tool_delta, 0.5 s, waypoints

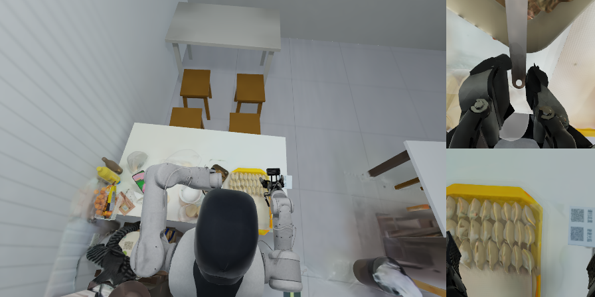R 301 1146 402, -1 58 81, 100 -3 3, 120. L -39 1272 346, 0 100 3, 100 0 7, 11. Camera 1364, 2 89 46, 100 -2 0

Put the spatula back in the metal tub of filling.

L506501512500497499489
